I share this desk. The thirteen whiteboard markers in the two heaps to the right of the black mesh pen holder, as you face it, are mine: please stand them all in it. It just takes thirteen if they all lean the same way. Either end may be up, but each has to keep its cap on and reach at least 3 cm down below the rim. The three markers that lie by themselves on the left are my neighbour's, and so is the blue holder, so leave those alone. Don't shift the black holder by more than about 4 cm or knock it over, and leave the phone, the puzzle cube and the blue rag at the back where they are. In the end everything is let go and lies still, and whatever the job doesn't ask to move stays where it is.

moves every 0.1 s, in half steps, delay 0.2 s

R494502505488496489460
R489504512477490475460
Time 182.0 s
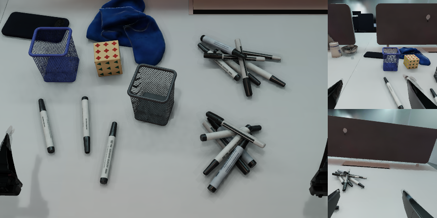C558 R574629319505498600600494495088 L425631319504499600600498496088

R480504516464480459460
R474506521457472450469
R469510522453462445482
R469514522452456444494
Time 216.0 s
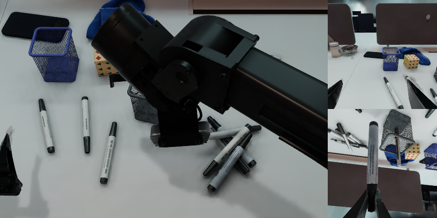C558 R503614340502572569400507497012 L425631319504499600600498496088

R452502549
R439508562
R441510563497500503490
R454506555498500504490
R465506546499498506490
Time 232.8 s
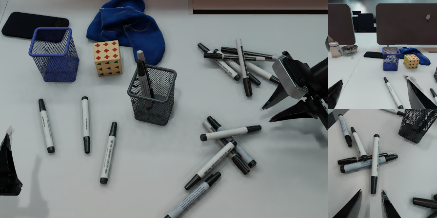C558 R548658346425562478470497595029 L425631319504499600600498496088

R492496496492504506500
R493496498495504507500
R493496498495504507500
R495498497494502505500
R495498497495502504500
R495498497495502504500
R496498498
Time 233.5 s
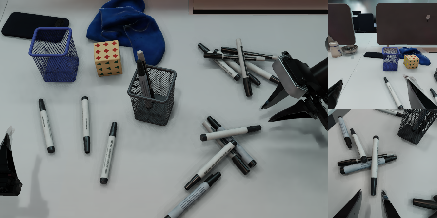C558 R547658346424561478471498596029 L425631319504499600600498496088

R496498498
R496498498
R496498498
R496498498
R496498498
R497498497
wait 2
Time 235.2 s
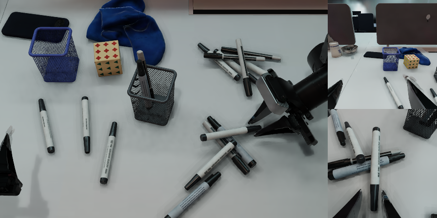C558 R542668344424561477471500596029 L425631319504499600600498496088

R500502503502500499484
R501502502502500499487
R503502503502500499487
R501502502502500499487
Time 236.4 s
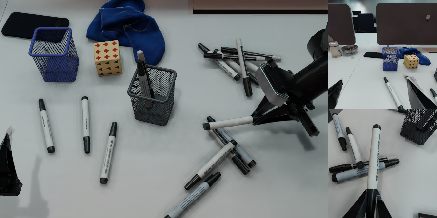C558 R541659345428566477467497594014 L425631319504499600600498496088

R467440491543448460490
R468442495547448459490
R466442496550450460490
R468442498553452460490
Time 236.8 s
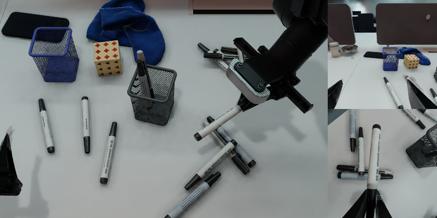C558 R532646344453585477437486576014 L425631319504499600600498496088

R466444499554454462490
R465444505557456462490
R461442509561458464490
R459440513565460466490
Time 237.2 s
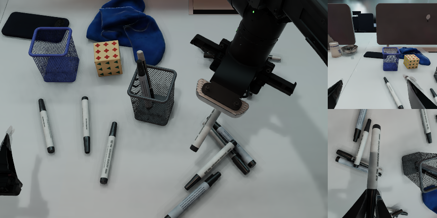C558 R523636341480598495413484546014 L425631319504499600600498496088

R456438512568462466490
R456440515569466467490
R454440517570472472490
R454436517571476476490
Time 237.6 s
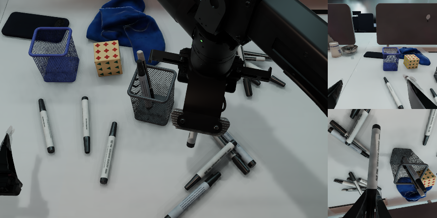C558 R513626340497596529401492515014 L425631319504499600600498496088

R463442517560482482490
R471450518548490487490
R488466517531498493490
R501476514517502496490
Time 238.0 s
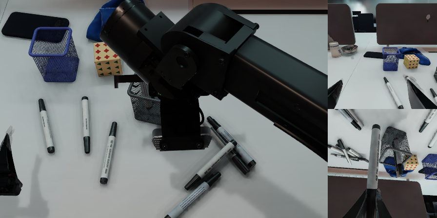C558 R504619339501580560400504497013 L425631319504499600600498496088

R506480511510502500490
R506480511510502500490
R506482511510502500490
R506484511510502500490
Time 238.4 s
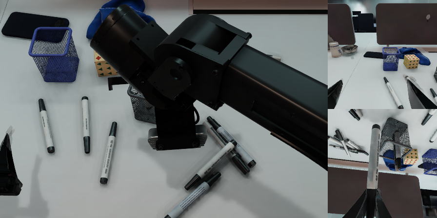C558 R502617340502576565400506496013 L425631319504499600600498496088

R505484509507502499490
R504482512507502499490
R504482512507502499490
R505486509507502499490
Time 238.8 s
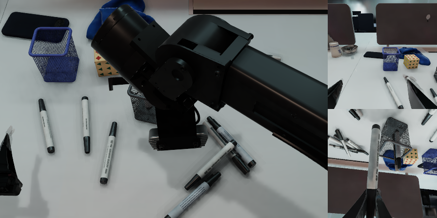C558 R503617340502575566400506496013 L425631319504499600600498496088

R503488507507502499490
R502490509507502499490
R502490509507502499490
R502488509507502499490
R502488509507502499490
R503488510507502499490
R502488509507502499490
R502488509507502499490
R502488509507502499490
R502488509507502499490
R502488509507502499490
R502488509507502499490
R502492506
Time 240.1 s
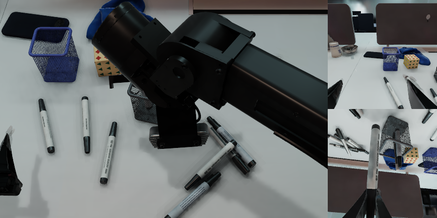C558 R503616340502575566400506496013 L425631319504499600600498496088

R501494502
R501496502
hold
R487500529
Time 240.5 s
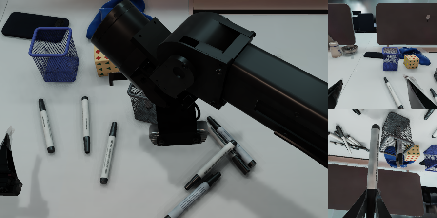C558 R503615341502574568400506497013 L425631319504499600600498496088

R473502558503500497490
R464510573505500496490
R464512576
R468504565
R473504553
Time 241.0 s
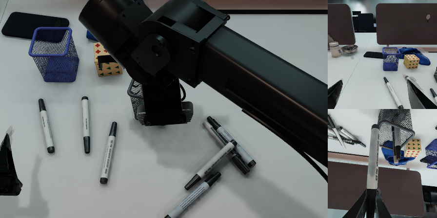C558 R497616352504572569400507498013 L425631319504499600600498496088

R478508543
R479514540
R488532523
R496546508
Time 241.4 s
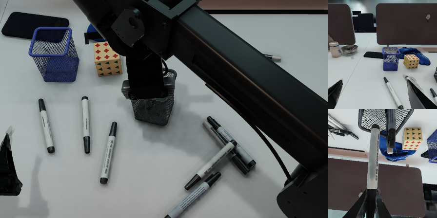C558 R492617363503571570400507498013 L425631319504499600600498496088

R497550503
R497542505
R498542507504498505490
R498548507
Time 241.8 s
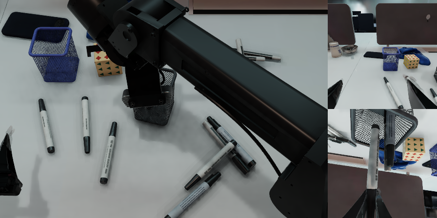C558 R491628364505573568401510497013 L425631319504499600600498496088

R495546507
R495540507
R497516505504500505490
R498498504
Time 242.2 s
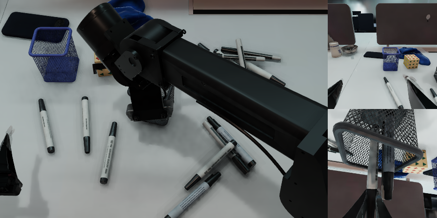C558 R491639364505573568401510496013 L425631319504499600600498496088

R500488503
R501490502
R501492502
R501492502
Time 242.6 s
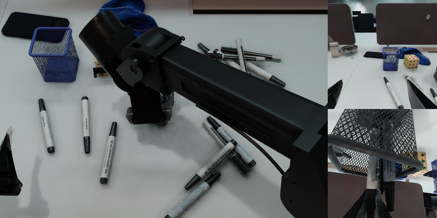C558 R491641365504572569400509497013 L425631319504499600600498496088

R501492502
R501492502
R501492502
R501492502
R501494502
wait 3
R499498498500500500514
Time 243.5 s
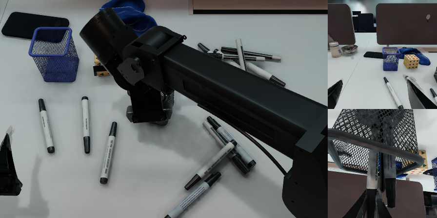C558 R491640365504572569400509497013 L425631319504499600600498496088

R499498498500500500509
R500500500500500500506
hold
hold
hold
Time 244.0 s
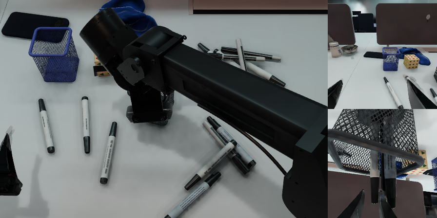C558 R491640365504572569400509497022 L425631319504499600600498496088

R499466496
R498434491
R509428457490502503500
R523446420478504502500
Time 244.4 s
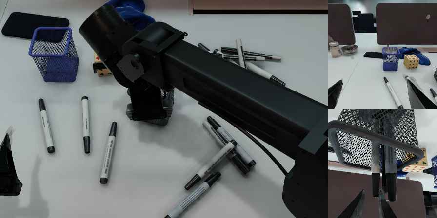C558 R491636365503571570400508497022 L425631319504499600600498496088

R548490410458512508500
R567522415444518514500
R578548424436526516500
R577554430434530517500
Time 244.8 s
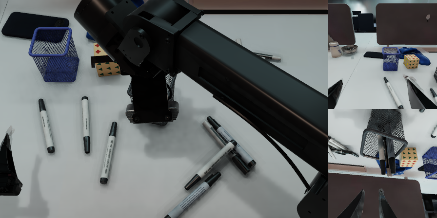C558 R495626353502582558400503499022 L425631319504499600600498496088

R568556435434536520500
R561554438434538520500
R554558446434542520500
R549558450435544522500
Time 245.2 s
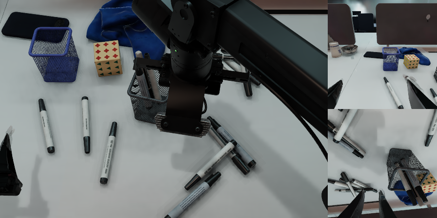C558 R510635343499598522402495520022 L425631319504499600600498496088

R541562459435546522500
R536566465434548520500
R532562469437548520500
R527556470438548519500
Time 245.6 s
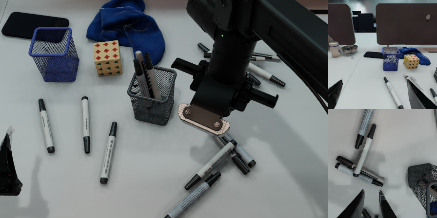C558 R521645337486598486413495549022 L425631319504499600600498496088

R517540473450540518500
R512530477459532513500
R501514482475518507500
R496506485485508504500
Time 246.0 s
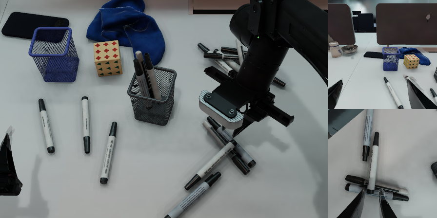C558 R528655335469588463430505571022 L425631319504499600600498496088

R493500488491504502500
R494500489491504502500
R494500489491504502500
R494500489491502502500
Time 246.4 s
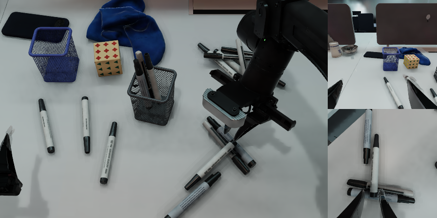C558 R528656334466585460433508574022 L425631319504499600600498496088

R494500489491502502500
R494500489491502502500
R494500489491502502500
R494500489491502502500
R494500489491502502500
R497500493494502499500
R498500494
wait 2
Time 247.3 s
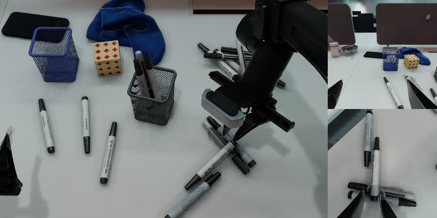C558 R528656333465584458434509574022 L425631319504499600600498496088

hold
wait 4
R499522498
R496546495502500499500
R492552496
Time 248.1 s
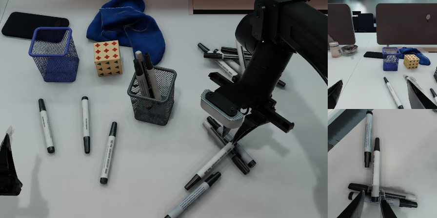C558 R528657332465583457434510574022 L425631319504499600600498496088

R490546498
R491540495
R491540492
R493524498503500500478
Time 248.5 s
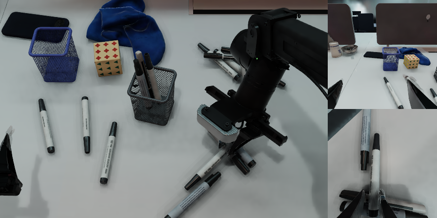C558 R526665330465584458434510574022 L425631319504499600600498496088

R495510504503500500478
R499504506503500500487
R501504504503500500487
R501504504502500499487
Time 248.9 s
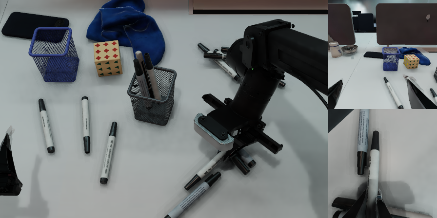C558 R525669329465584458434510574014 L425631319504499600600498496088

R501504504
R501504504
R505470509
R507436512
R505412509518484493490
R502406506531470488490
R495412507546454481500
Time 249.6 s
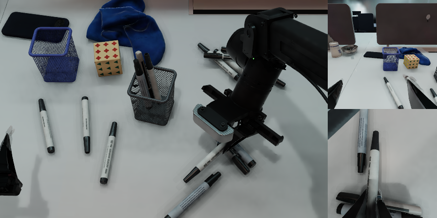C558 R525660331467586461433508574004 L425631319504499600600498496088

R493424508554448477500
R490432513559448475500
R485434520562450475500
R477436526566452477500
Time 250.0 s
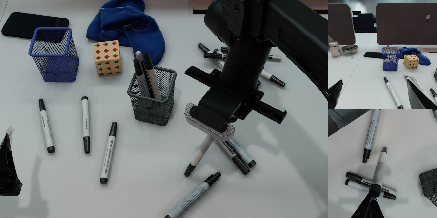C558 R522645332484597480416497554000 L425631319504499600600498496088

R470436530568454476500
R464434535571458476500
R458436537572462475500
R455434539572468478500
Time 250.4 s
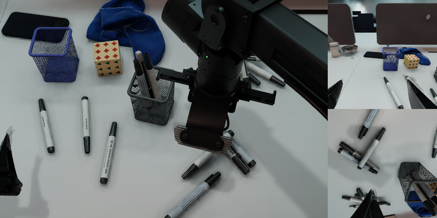C558 R516633334498598518403494523000 L425631319504499600600498496088

R453432541572474480500
R462440536560482485500
R471450531550490488500
R488468523529496492500
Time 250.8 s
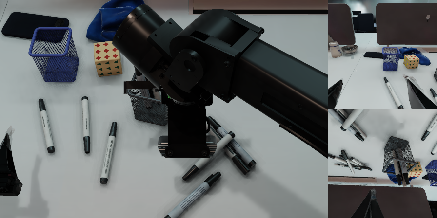C558 R506623338501583556400502500000 L425631319504499600600498496088

R497480515516500497500
R504486512509502498500
R505488509507502499500
R505488509506502498500
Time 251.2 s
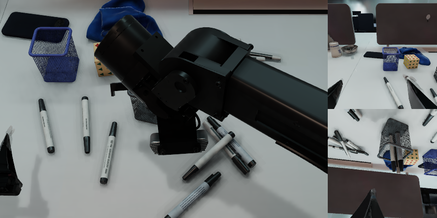C558 R503620340501574567400505496000 L425631319504499600600498496088

R505488509506502498500
R505488509506502498500
R505490509506502498500
R505490509506502498500
R505490509506502498500
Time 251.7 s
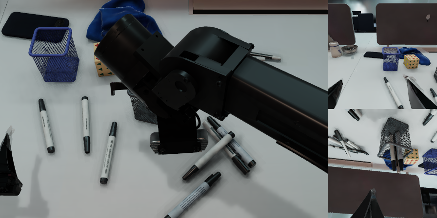C558 R503619340501574567400505496000 L425631319504499600600498496088

R505490509506502498500
R505490509506502498500
R503494507
R501496504
R500498503
hold
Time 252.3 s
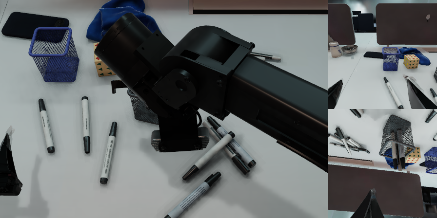C558 R503618340503573568400507497000 L425631319504499600600498496088

hold
hold
hold
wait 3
R513510500485504504524
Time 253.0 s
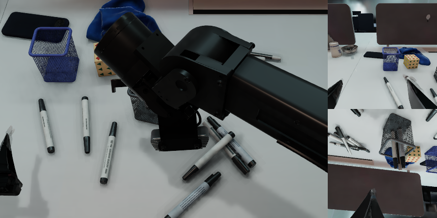C558 R503618341503572569400506497000 L425631319504499600600498496088

R524520498471508508524
R541536493449518516517
R547548488434524520500
R549556481428530525500
R548556477426534526500
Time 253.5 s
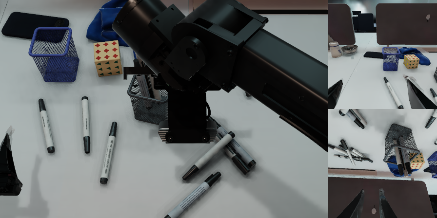C558 R509621342502585553400500504023 L425631319504499600600498496088

R545556476429538530500
R542556476430540531500
R535556477434544533500
R534556478435546534500
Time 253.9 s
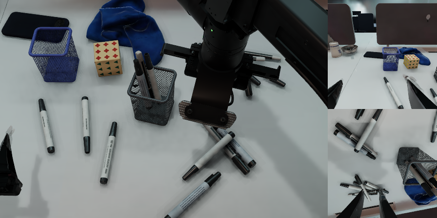C558 R520631342495599513405491530023 L425631319504499600600498496088

R530552480441548535500
R526550479444548535500
R515536483454538529500
R506522488464530522500
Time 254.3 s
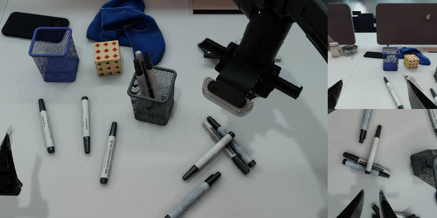C558 R529642341475595482421491560023 L425631319504499600600498496088

R494508487477516513500
R491498486486508509500
R490494488491504508500
R490496488492504506500
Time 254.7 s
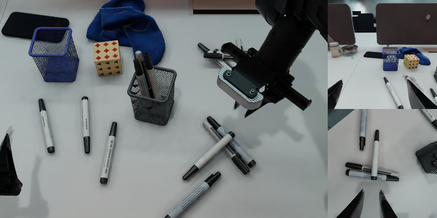C558 R533646341463589472432494573023 L425631319504499600600498496088

R491496489492504506500
R492494491494504505500
R491494492494504505500
R491494492494502505500
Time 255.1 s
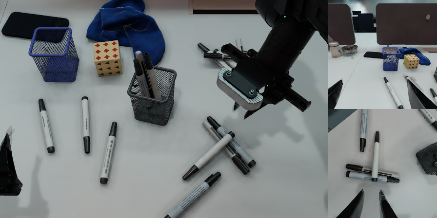C558 R532647341462588471432495573023 L425631319504499600600498496088

R491494492494504505500
R492494491494504505500
R492494491494504505500
R492494491494502505500
R491494492494502505500
R492494491494502505500
R492494491494504505500
R492494491494504505500
R492494491494502505500
R492494491494502505500
R492494491494502505500
R492494491494504505500
R492494491494504505500
R494496492495502504500
